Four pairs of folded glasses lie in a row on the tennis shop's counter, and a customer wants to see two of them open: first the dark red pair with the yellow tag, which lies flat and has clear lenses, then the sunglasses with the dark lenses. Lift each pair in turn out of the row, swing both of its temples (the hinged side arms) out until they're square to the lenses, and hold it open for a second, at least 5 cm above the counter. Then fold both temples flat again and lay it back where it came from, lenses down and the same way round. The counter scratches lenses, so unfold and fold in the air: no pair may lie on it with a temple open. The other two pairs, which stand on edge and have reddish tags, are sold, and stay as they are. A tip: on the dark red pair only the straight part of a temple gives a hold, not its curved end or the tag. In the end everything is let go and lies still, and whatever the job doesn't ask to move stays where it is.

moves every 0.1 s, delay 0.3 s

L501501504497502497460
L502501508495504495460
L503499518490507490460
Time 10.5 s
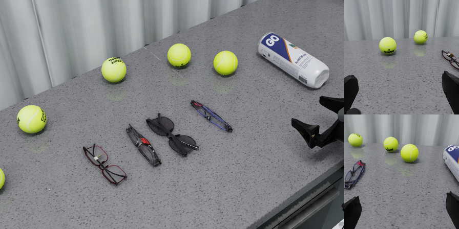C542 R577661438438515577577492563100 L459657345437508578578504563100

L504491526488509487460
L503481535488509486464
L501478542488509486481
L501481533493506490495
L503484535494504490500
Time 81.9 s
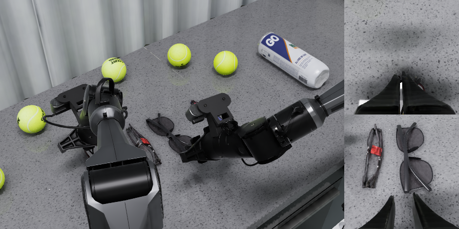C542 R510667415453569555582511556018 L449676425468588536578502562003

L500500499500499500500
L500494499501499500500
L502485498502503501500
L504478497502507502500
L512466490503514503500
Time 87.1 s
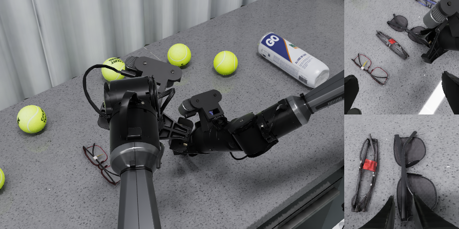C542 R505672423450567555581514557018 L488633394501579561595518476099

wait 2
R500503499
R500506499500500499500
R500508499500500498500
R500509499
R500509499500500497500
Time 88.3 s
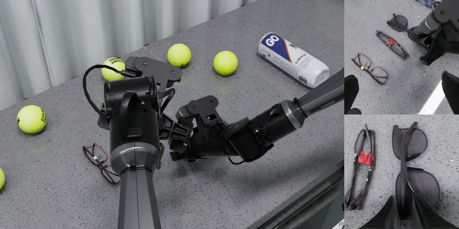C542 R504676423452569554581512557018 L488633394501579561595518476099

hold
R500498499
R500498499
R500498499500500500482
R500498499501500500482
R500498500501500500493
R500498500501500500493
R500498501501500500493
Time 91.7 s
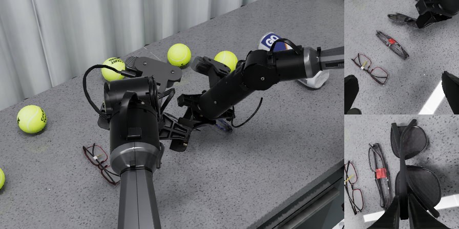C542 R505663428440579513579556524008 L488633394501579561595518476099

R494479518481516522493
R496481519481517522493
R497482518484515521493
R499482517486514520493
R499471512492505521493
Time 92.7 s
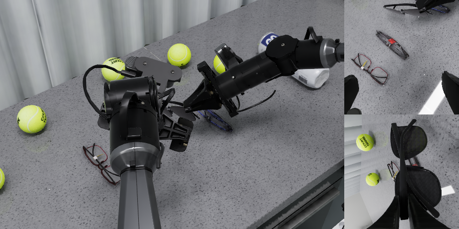C542 R507653432416554495555583489008 L488633394501579561595518476099

R510476481497493517493
R510479480496494516493
R513481477496494516493
R514482474496494516493
R515484472495494515493
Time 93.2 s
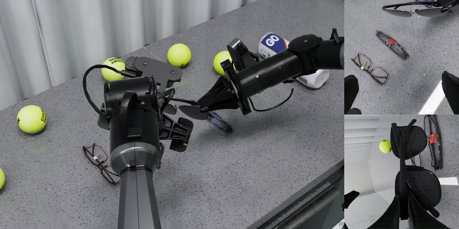C542 R514644422411539477539592508008 L488633394501579561595518476099

R515486472495494515493
R507486484493498512493 L508500506
R499485496491502510493 L515500512
R493484506490505508493 L523497516
R491484508489505508493 L524494517502500501500
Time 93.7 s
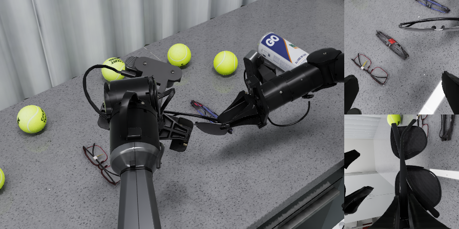C542 R523643409412532464527595519008 L488633394501579561595518476099

R491485508489505507493 L521491515
R491485508489505507493 L517491512
R492487508490505506493 L513491510503500501500
R493488507491505506493 L508493506
R494490506493504505493 L505495506
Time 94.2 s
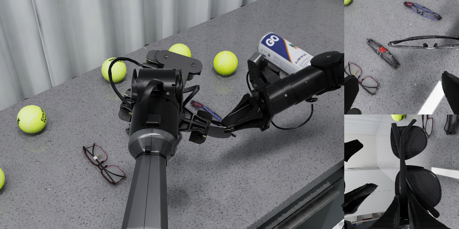C542 R525642406412529462522595521008 L497633399502580561595517474099

R496491504495503504493 L503497507501499502500
R497493502497502502493 L503498508
R499496500 L503498508500499502500
R500498500 L503498508
R500498499 L502497507
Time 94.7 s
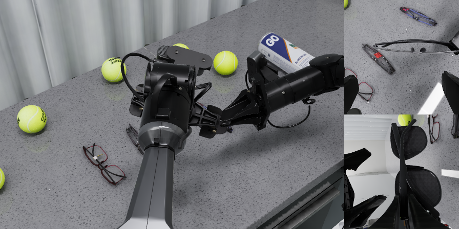C542 R523640408410522464519597513008 L500633402502580561595517475099

L500497503
L499495501
L499493500
L499493500
L499493500
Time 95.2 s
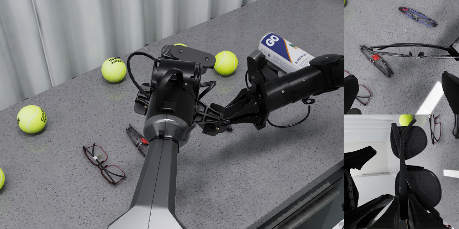C542 R523640408409522464519598511008 L502635404502580559595517475099

L499494500
L499496500
L499497499
L499498499
hold
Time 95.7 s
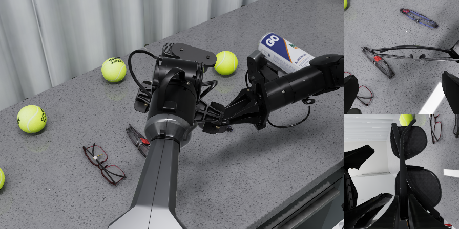C542 R523640408409521464519598511008 L502634405501580560595518475099

hold
L492496511
L484493524
L478493534
L483499526
L484500525
L482497528
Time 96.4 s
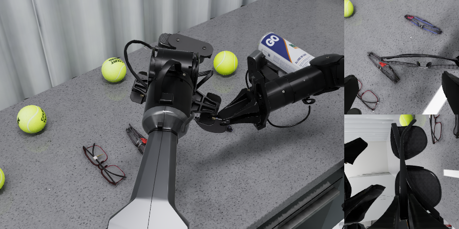C542 R523640408409522464519598511008 L500631408500578562595519476100

L480494534
L484496524
L486503519
L486508518
L491519514
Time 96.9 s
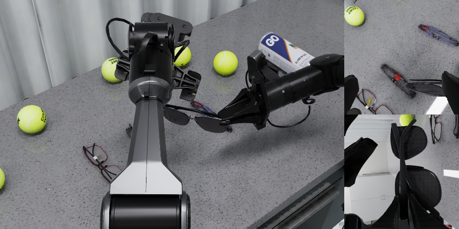C542 R523640408409521464519598511008 L491629423499579561595520476100

L497529509
L497523498
L495513488
L494504474502501496500
L494500464502502494500
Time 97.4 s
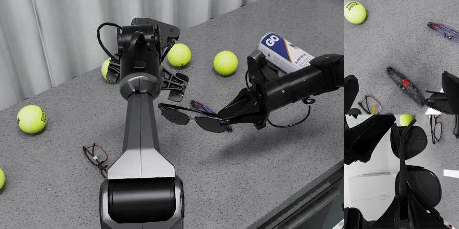C542 R523639408409521464519598511008 L487638429499581558595519475100

L496501466501503494500
L504505465500504493500
L511506463500505493500
L514507462500505492500
L522507464500505491500
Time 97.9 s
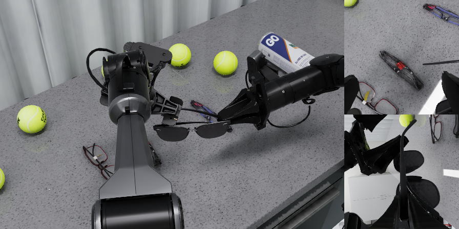C542 R523640407409522464519598511008 L484643419503582557595515473100

L528507467499505491500
L532508468498505490500
L528506477499504492500
L534505483499503493500
L541504487499503493500
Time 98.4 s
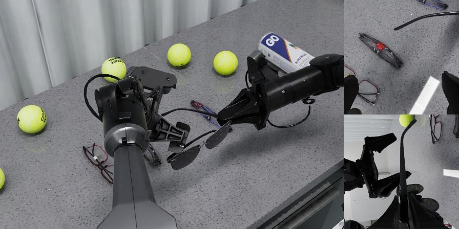C542 R523640407409522464519598511008 L490647403513583555594508466100

L534504491498502494500
L524504495498500495500
L517504499498500496500
L514502502498500496500
L513499504498500496500
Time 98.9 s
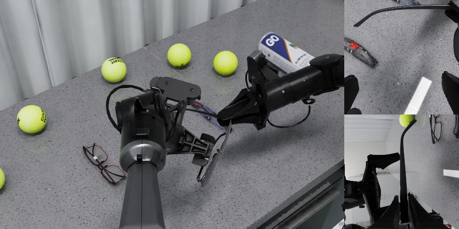C542 R523640407409522464519598511008 L501647397519582554592504462100

L511487503498500495500
L506478502497500496500
L506479500496500497500
L507484499496500497500
L510496497496500497500
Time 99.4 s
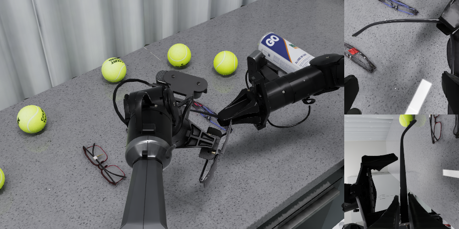C542 R523640407409522464519597512008 L504644399519581556593504462100

L512504497496500497500
L514507497497501497500
L513507496497501497500
L510507497497500497500
L507507498497500498500
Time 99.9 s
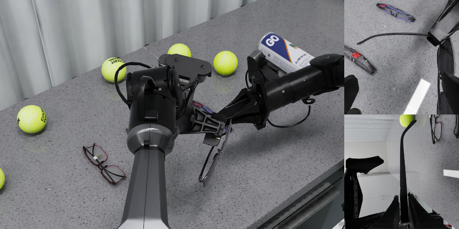C542 R523639408409522464519598511008 L506636399519581555593504463100

L505506498498500498500
L505506498498500498500
L505506499498500497500
L505505499498500497500
L504504499
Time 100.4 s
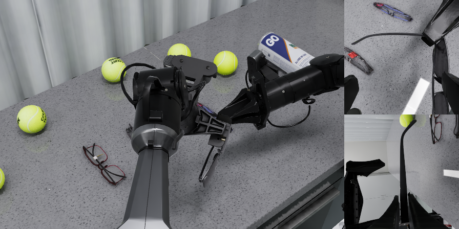C542 R523639408409522464519598511008 L507636398519582554593503463100

L503502500
L502502500
hold
hold
hold
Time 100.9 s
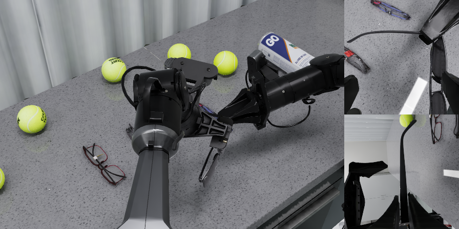C542 R523639408409522464519598511008 L508637398520582553593501463100

hold
L499508504
L499516506
L499518506
L499517505
L499512505
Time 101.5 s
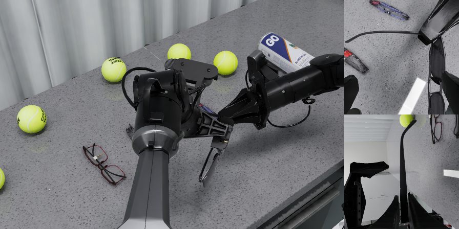C542 R523639408409522464519598511008 L509638398521582553593500463100

L499509506
L498508507
L497508509
L494509510
L492509511
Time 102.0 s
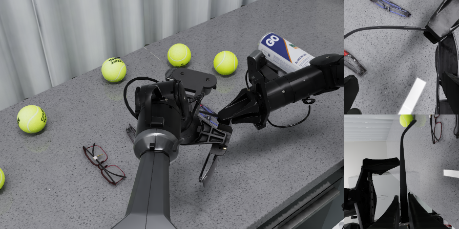C542 R523640408409522464519598511008 L509644400521582553593500463100

L483508508500499503500
L474505507501498504500
L464502500501495508500
L458502493501493511500
L466501492500494510500
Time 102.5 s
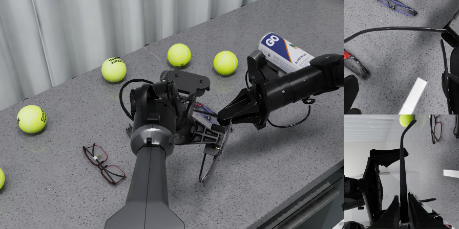C542 R523640408409522464519598511008 L505648404520583553593501463100

L467498486501494510500
L469496483502494511500
L470497481502494511500
L479496487502496508500
L482496488502497506500
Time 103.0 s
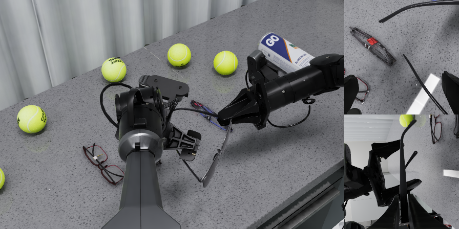C542 R523640408409522464519598511008 L492651402507584553595511470100

L484496488502497505500
L484497487501497506500
L485497489501498506500
L486498490501498505500
L489498493501499504500
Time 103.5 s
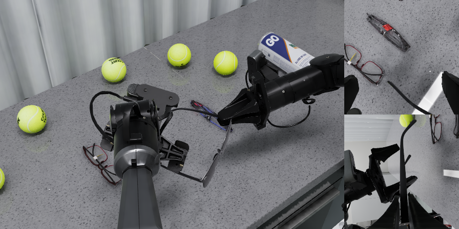C542 R523640408409522464519598511008 L486651397499584554595517475100

L490498493501499504500
L490498492501500504500
L489499491500500503500
L490499493500500503500
L493500495500501503500
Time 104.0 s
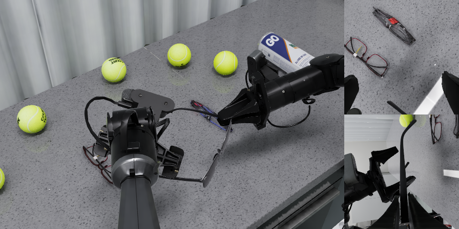C542 R523640408409522464519598511008 L483651393496583555595520477100

L496500496499501503500
L496500496499501503500
L496500496
L496500496
L496501496
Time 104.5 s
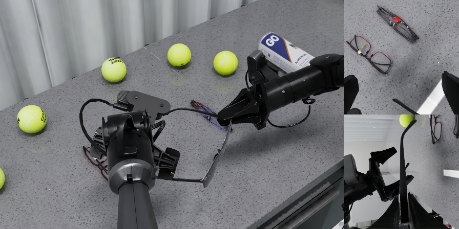C542 R523640408409522464519598511008 L481650392495583556595521478100

L497501496
L498502497
L499502498
L499502498
L500502499
L500502499
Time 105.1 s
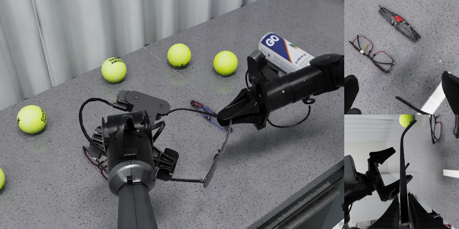C542 R523640408409522464519598511008 L481650392493583556595523478100

hold
hold
hold
hold
hold
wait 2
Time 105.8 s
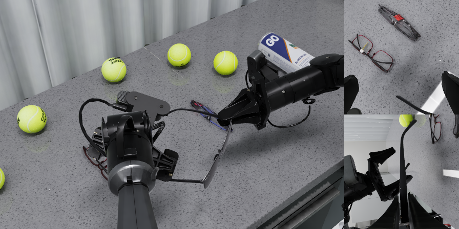C542 R523640407409522464519598512008 L481650391493583556595523478100

hold
hold
hold
hold
L499487499
